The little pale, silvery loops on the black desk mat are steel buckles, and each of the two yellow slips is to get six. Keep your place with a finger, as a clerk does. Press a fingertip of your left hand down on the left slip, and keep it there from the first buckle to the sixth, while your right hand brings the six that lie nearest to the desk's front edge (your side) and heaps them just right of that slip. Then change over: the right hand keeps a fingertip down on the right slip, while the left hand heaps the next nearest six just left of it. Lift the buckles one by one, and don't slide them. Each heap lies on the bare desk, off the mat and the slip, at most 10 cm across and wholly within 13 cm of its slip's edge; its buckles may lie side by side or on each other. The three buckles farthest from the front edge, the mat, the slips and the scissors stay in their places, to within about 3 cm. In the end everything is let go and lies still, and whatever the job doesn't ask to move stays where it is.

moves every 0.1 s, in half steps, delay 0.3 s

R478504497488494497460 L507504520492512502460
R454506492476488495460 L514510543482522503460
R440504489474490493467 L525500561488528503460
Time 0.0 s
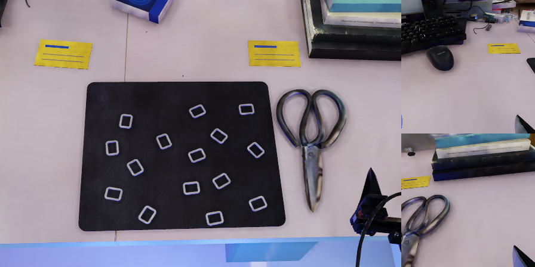C562 R576654312502531595600507495081 L423650305501530595600505498081

R439504487478496495485 L529490573496526506460
R443506487480498495495 L525490573498522506460
R444504489482500497500 L524492575496522504474
R440504491482500497500 L526496575494524504492
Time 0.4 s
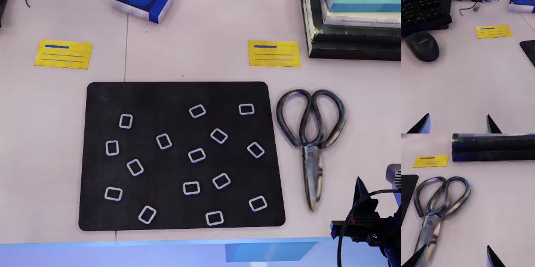C562 R563656310494547588600502506041 L426655315513544589599505484017

R438504491482500497500 L527500573494524504500
R436504491482498499500 L527504571492522504500
R434504491482498499500 L529506571492522504500
R434506489482496497500 L529510569490522504500
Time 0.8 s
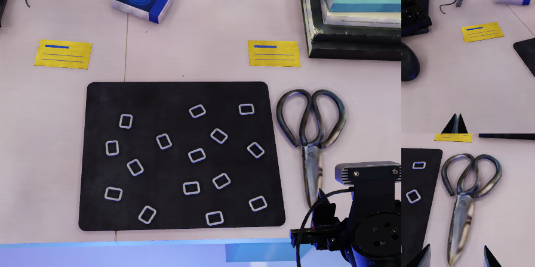C562 R550658307492560580599499511041 L430657329523551583596504471000

R434508489482496497500 L527514565488524503500
R434508491482496497500 L527516565486524503500
R434510491482494497500 L527518563486524503500
R440512489480494497500 L529520561484524503500
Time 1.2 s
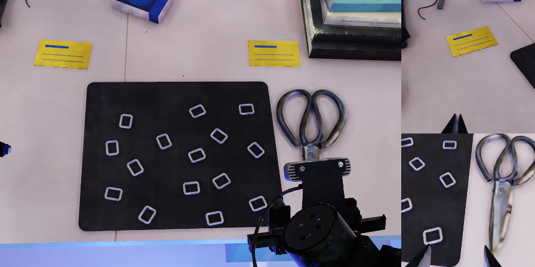C562 R538660305490569572599498515041 L434659342531557576592504460000

R446512489478494497500 L529520561484522503500
R450512490478492495500 L529520559484522503500
R460512492488496497500 L527522557490516502500
R472510493 L524520549496510500500
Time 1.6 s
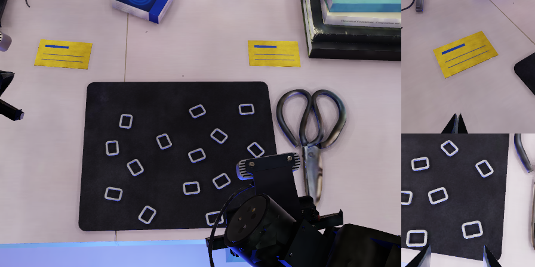C562 R525663303489579560598498521041 L439663358539566564585501447000

R478506497 L522516541
R480502501 L518508537
R486500503 L511504527
R494498506 L507506518
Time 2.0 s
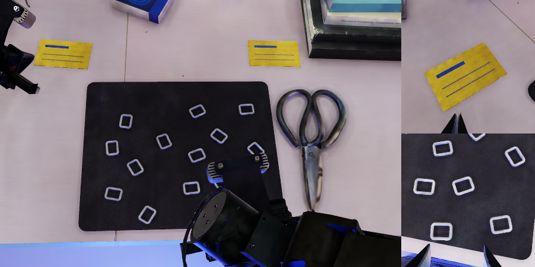C562 R520666301489582556597498523041 L442668366542569559582499443000

R498498506 L505508516
R498498506 L507508516
R498498506 L507504516
R500500506 L505502516
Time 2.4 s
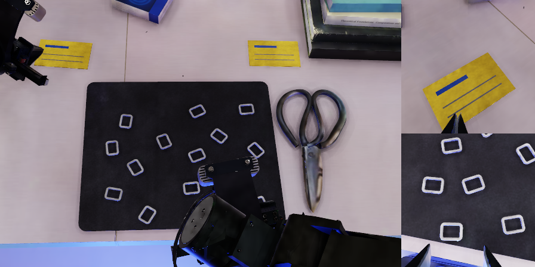C562 R518667301488582556597498523041 L444670370543569559581499442000

R500500504 L505502516
R500500504 L505502514
R502500504 L504498510
R502498504 L502494508
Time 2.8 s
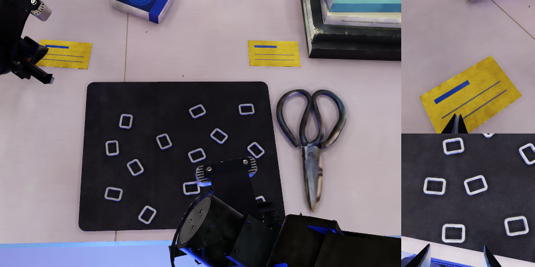C562 R517668301488582556597499523041 L445673373542569559582499442000

R502496504 L502492506
R502496504 L502494504
R504496506 L502494504
R504496506 L502494504
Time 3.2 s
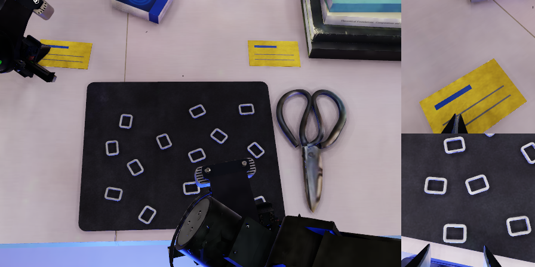C562 R517668301488582556597499523041 L445673374543569559581499442000

R502496506 L502494502
R502496506 L502494502
R504496504 L502494502
R502494506 L502494502
R502494506 L502494502
R504494506 L500496502
R504496504 L500496502
R502496504 L500496502
R502494506 L500496502
R502494506
R504494506 L500496502
R502494506
R502494506
R502494506
R502494506
R502494506
R502496504
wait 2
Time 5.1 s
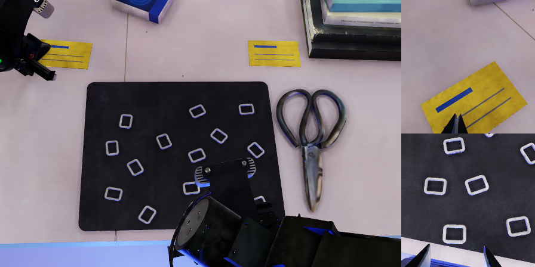C562 R517668301488582557597498523041 L445673374543568559581499442000

hold
hold
L500506500
L502512500
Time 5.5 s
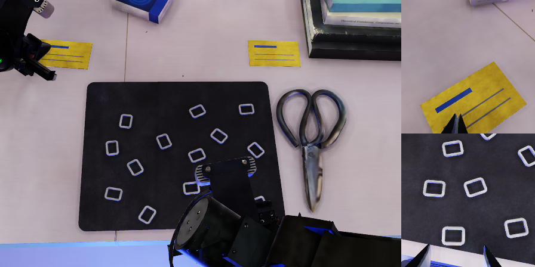C562 R517668302489581557597498522041 L445673374543568559581499442000

L502516500
L500520498
L500522496
L500520498
L500516498
L500516498
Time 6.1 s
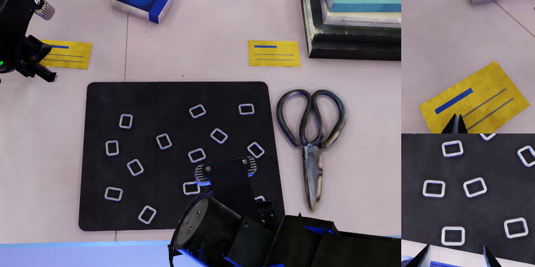C562 R517668302489581557597498522041 L445675374543568560581500442000

L500514496
L498516496
L498514496
L498514494
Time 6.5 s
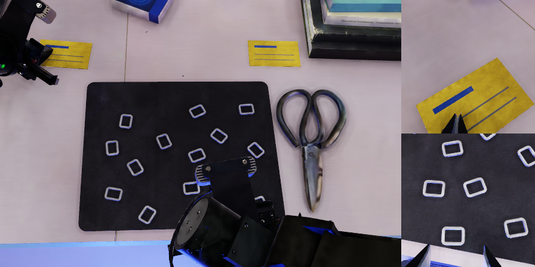C562 R517668302489581557597498522041 L445676374543568560581500442000

L498514494
L498516492
L498518492
L496520490
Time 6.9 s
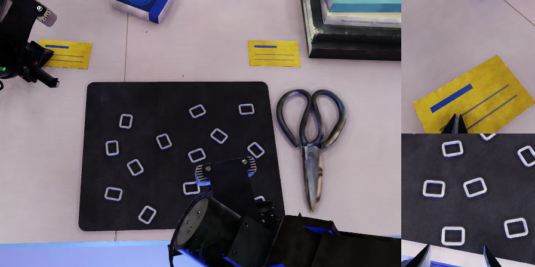C562 R517668302489581557597498522041 L446677374543567560581500442000

L496522490
L500500500500500500500
hold
L498504498
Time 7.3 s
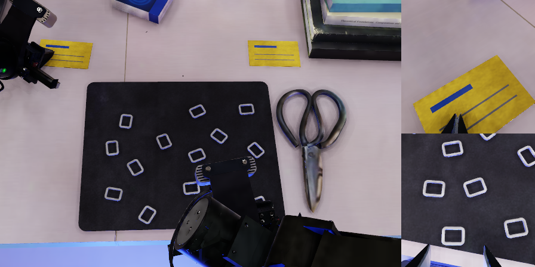C562 R517668302489581557597498522041 L446677374544566561581500441000

L498504498
L498510496
L496516494
L494518492
L494520492
L494520492
L494520492
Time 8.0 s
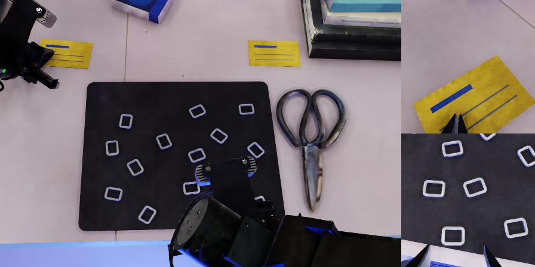C562 R517668302489581557597498522041 L446677374544565562581501441000

L494520492
L494520492
L494518492
L496518492
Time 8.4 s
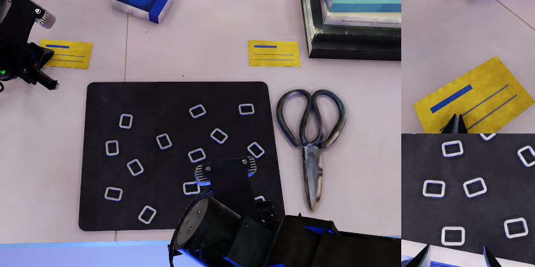C562 R517668302489581557597498522041 L446677374545564562581501441000

L494518492
L494518492
R498506502 L496516492
R496510504 L496518492494498502500
R494512504 L496518492494498502500
R494512504 L494518492494498502500
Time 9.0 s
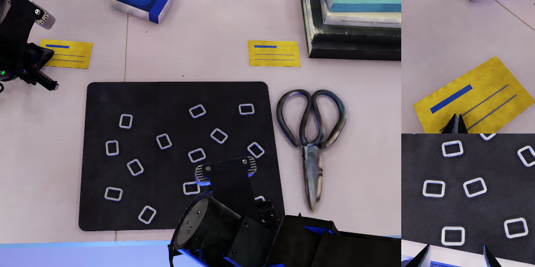C562 R517668302489582557598498522041 L446677374545564562580501441000

R494514504 L494518492494498504500
R494514504 L494518492494498504500
R494514504 L496518492494498504500
R496514504 L496518492494498502500
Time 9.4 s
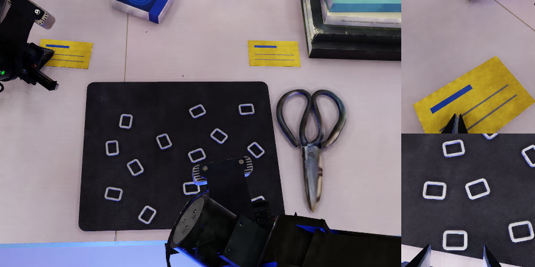C562 R516670303489581557598498522041 L446677374546564562580501440000

R496514502 L494518492494498502500
R496516502 L494518492494498504500
R496518502 L494518492494498504500
R498516500 L496518490494498504500
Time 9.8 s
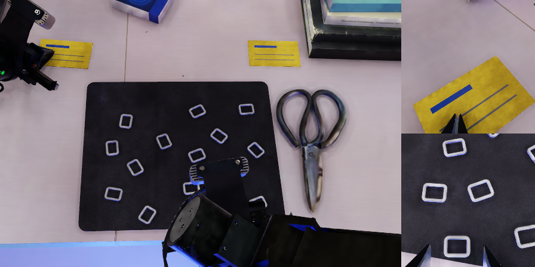C562 R515672303489581557598498521041 L446677375546564562580501440000

R498512498 L496518490494496504500
R498510498 L494518492494496504500
R498510498 L492518492494496504500
R500510496 L492518492492496504500
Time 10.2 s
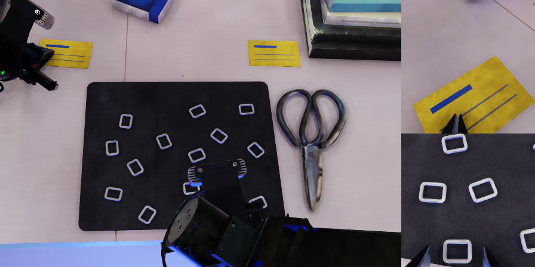C562 R515675304489581557598498521041 L446677375546563562580501440000

R500510496 L492518492492496504500
R500500500500500500500 L494518490492496504500
L494518490492496504500
L492518492492496504500
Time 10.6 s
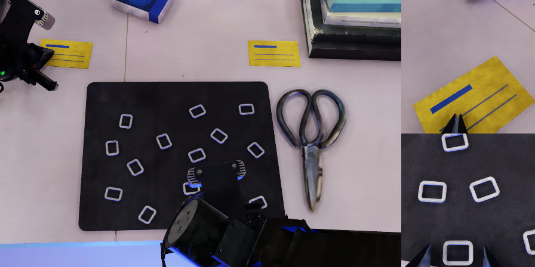C562 R515676304489581558598498521041 L446677375546563562580501440000

L492518492492496504500
L494518490492496504500
R500502500500500500460 L494518490494496504500
R500502500500500500460 L492518492494496504500
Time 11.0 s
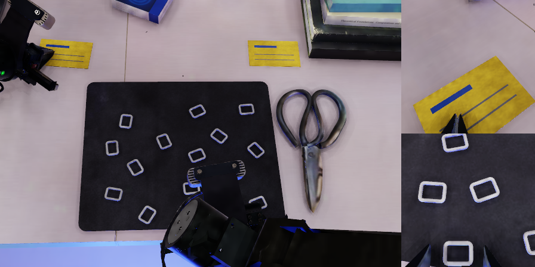C562 R515676304489581558598498521041 L446677375546563562580501440000

R500502500500500500474 L492518492492496504500
R500502500500500500477 L492518492492496502500
R500502500500500500477 L494518490492496504500
R500500500500500500477 L496518490494498504500
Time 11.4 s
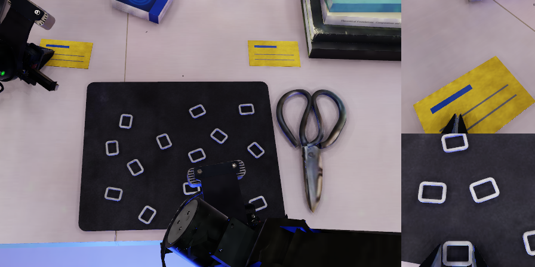C562 R515675304489581558598498521024 L446677375546563562580501440000

R500502498 L494518490492496504500
L492518492492496504500
L492518492492496504500
L494518490492496504500
L494518490494496504500
L492518492494496502500
L492518492492496504500
L494518490492498504500
L494518490492496504500
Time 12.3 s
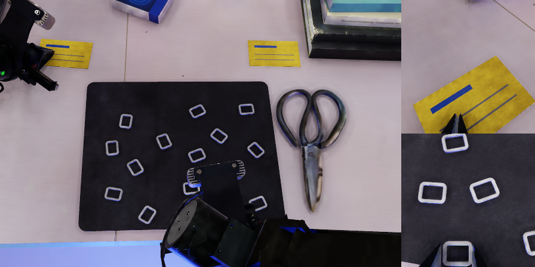C562 R515675304489581558598498521024 L446677375546563563580501440000

R500488500 L494518490492496502500
R500476500 L494518490492496502500
R487464523500492500490 L494518490492498504500
R472458547500488502490 L494518490492498504500
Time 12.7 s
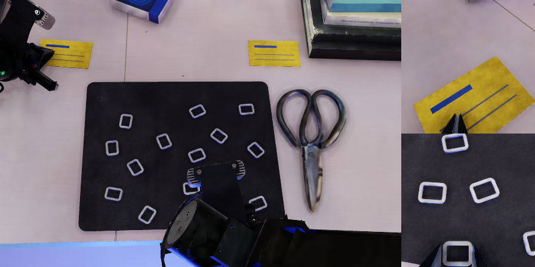C562 R515675304490581558598497521024 L446677375546563563580501440000

R476470537500490502490 L494518490492498502500
R476486541500490498490 L496518490492498502500
R469492553500488498490 L494518490492496504500
R461486566500486500490 L494518490492496504500
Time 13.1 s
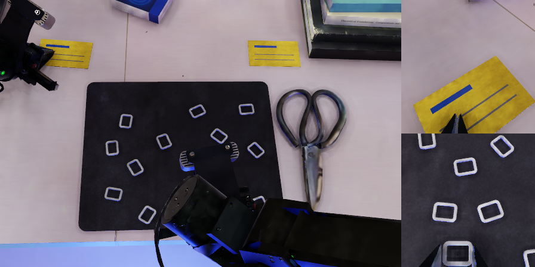C562 R512669310486581557597499524024 L446677375546563562580501440000

R470486549502490502490 L494518490492498502500
R470488547502490502490 L494518490492496502500
R463490556500488502490 L496518490494496504500
R459488568502488502490 L494518490494498504500
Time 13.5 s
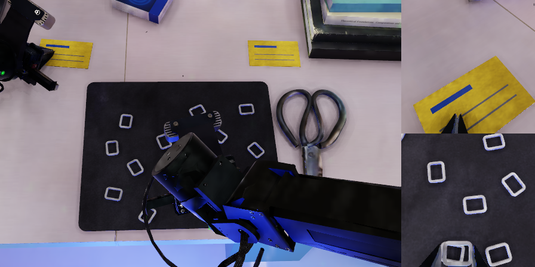C562 R506669320484582555595498531024 L446677375546563562580501440000

R472490549502492502490 L494518492492498504500
R472490549502490500490 L494518490492496502500
R463490558502488502490 L494518490492496502500
R461492568502488502490 L494518490492498504500
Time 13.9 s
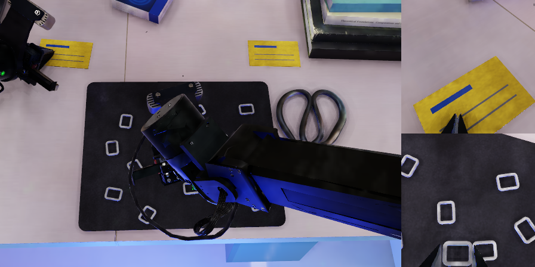C562 R500669331481582554593498536024 L446677375546563563580501440000

R474494547500492500490 L496518490492498504500
R474494547500490500490 L496518490492496502500
R465494554500488500490 L494518490492496502500
R461494566502488502490 L494518490494496504500
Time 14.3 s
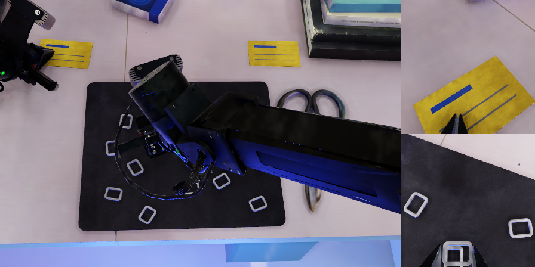C562 R495669341478582553592499540024 L446677375546563562580501440000

R476494547500492500490 L494518490494498504500
R476494547500490500490 L494518492492496504500
R465494554500488500490 L494518490492496502500
R463496566502488502490 L494518490492496502500
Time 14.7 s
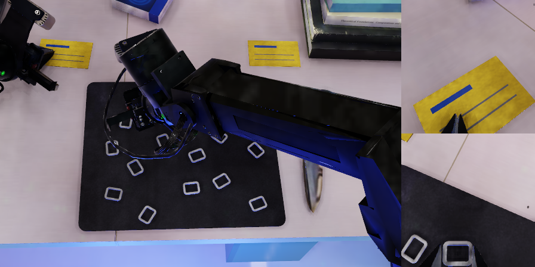C562 R489670351476582551589499545024 L446677375546563563580501440000

R478496545500492500490 L494518490492498504500
R476498545500490500490 L494518490492498504500
R470500551500490500490 L494518490492496502500
R472502551500490502490 L496518490492496502500
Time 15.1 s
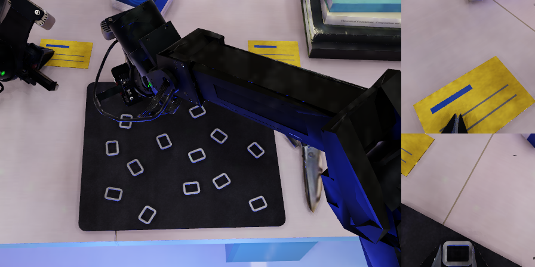C562 R483671362472583549586499550024 L446677375546563563580501440000

R480500541500492500490 L496518490492498504500
R485494527502494502490 L494518490492498504500
R487498519502492502490 L494518490492496502500
R489502517500492502490 L494518490492496502500
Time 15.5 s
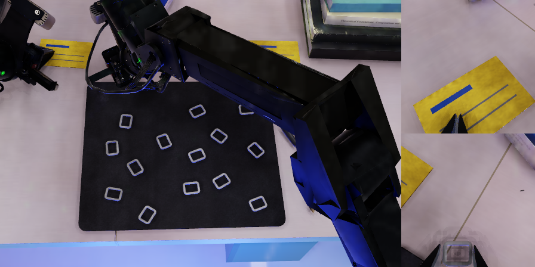C562 R478673370471583547584499554024 L446677375546563563580501440000

R491504518500494500490 L494518490492498502500
R493502516502494500490 L496518490494498504500
R491500514502494502490 L494518490492498504500
R491498514502494502490 L494518490492496502500
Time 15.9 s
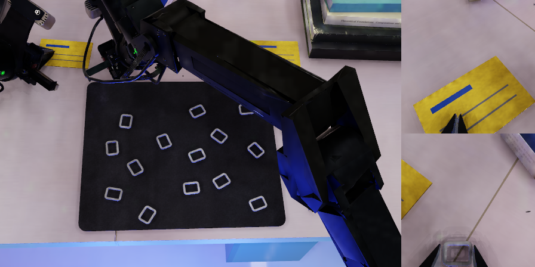C562 R476676374469583546582499557024 L446677375546563562580501440000

R493500514 L496518490492496502500
R496502508 L496518490494498502500
R500502504498496500514 L494518490494498504500
R502502500498496500508 L496518490492498504500
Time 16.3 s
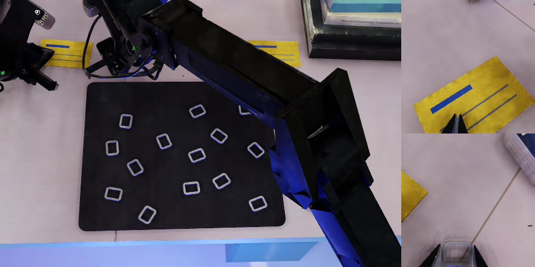C562 R475676376468582547581498559024 L446677375546563562580501440000

R502502498498498500505 L494518490492496502500
L494518490492496502500
L496518490492498502500
L496518490492498504500
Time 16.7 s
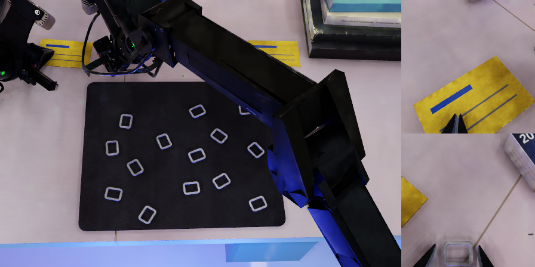C562 R475676377467582546580499559031 L446677375546563563580501440000

L496518490492498504500
L494518490492496502500
L494518490492496502500
L494518490492498502500
L496518490494498504500
L494518490494496504500
L494518490492496502500
L494518490492496502500
L494518490492498504500
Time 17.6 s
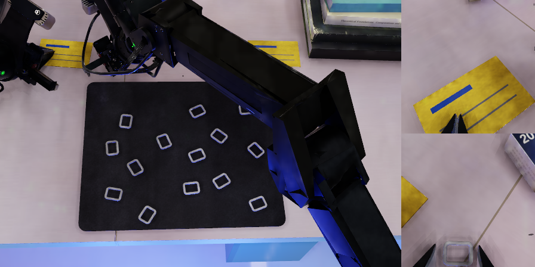C562 R475676377467582546580499560031 L446677375546563563580501440000

R502492498 L496518490492498504500
R502482498 L496518490492498502500
R507470476500494500509 L494518490492496502500
R510456456502486502509 L494518490492496502500
R507454444506484504505 L494518490492498504500
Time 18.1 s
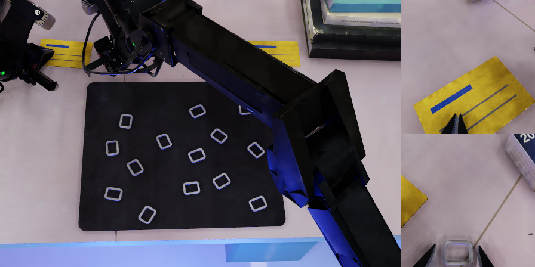C562 R475676376467583545580499560031 L446677375546563563580501440000

R499454442510486508500 L496518490492498504500
R495458444512488511500 L496518490492496502500
R497464444510488510500 L494518490492496502500
R499466444510488508500 L494518490492496504500
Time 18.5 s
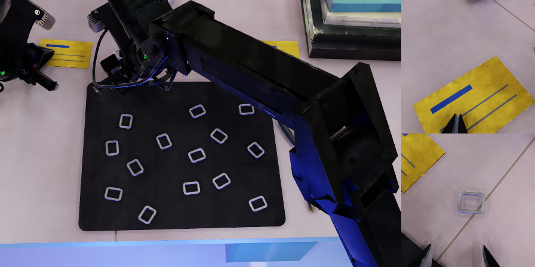C562 R480674361466586538574499567039 L446677375546563563580501440000

R501466444510488508500 L494518490492498504500
R499468444510488508500 L494518490492498504500
R499472444510488510500 L494518490492496502500
R499474444510488510500 L496518490492496502500
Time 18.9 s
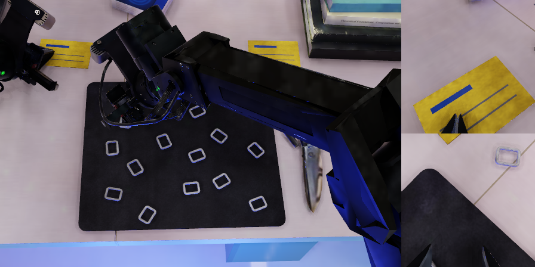C562 R483672349463586536569500572039 L446677375546563563580501440000

R499474442508488508500 L496518490492498502500
R499474442508488508500 L494518490494498504500
R499476442508490508500 L496518490494498504500
R501480442508490508500 L494518490492496502500
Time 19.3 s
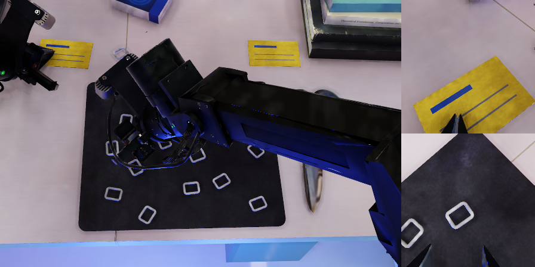C562 R486671333459585532562500579039 L446677375546563562580501440000

R501480440508488510500 L494518490492496502500
R501480446508490510500 L496518490492498502500
R496482452508488508500 L494518490494498504500
R494482460508490508500 L494518490492498504500
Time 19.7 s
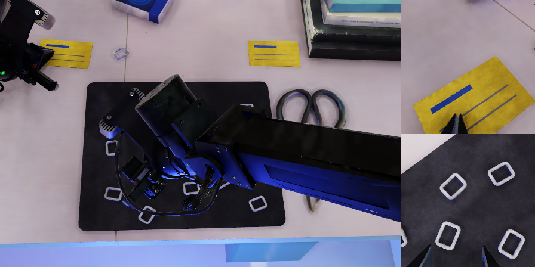C562 R490671318456585529555500583039 L446677375546563563580501440000

R494484468506490508500 L496518490492496502500
R491482482506494508500 L496518490492496502500
R491484488506498508500 L494518490494498502500
R489484487506500508500 L494518490494498504500
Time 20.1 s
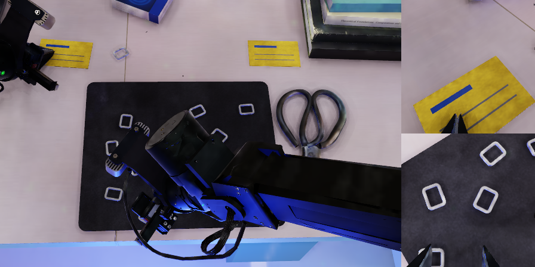C562 R491671309454585526550500587039 L446677375546563562580501440000

R490486490506502508500 L494518490492498504500
R490484496506502508500 L494518490492496502500
R490484498506502508500 L496518490492496502500
R488484503506502508500 L496518490492498502500
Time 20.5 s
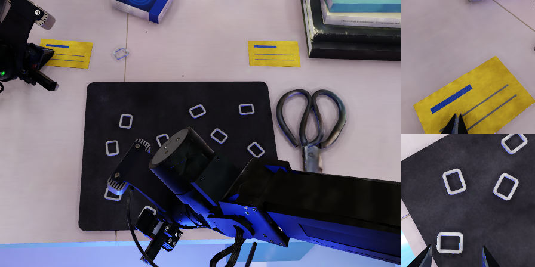C562 R492672304453585525547500588039 L446677375546563563580501440000

R486488503506504508500 L494518490492498504500
R488490501506504508500 L494518490492498504500
R488490501506502508500 L496518490492496502500
R486486507506502508500 L496518490492496502500
